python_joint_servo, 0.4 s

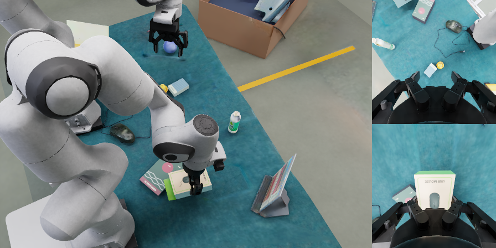R joints -50 -14 68 -168 34 151 -55, 288 -206 74, -13 1 -99, -10 -100 1, 79. L joints -11 -17 16 -148 -6 123 88, 381 253 227, -13 -18 -98, -82 57 0, 85. Camera 113 -615 1080, 21 52 -83, 93 -36 0
right.servo_j([-0.881, -0.253, 1.183, -2.936, 0.597, 2.639, -0.966])
right.gripper.move(0.079)
left.servo_j([-0.189, -0.303, 0.288, -2.590, -0.105, 2.151, 1.538])
left.gripper.move(0.085)

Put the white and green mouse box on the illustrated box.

right.servo_j([-0.684, -0.325, 1.168, -2.980, 0.760, 2.601, -0.947])
left.servo_j([-0.240, -0.037, 0.346, -2.433, -0.194, 2.109, 1.900])
